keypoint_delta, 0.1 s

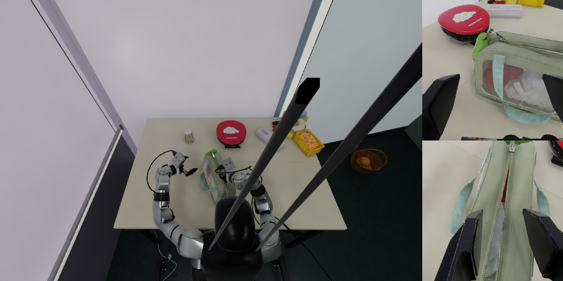R 45 834 462, -42 62 67, 86 2 52, 37. L -116 815 500, 72 39 57, 62 0 -79, 82. Camera 1042, -1 78 62, 100 2 0

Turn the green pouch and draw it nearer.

R473504495512508501506507494
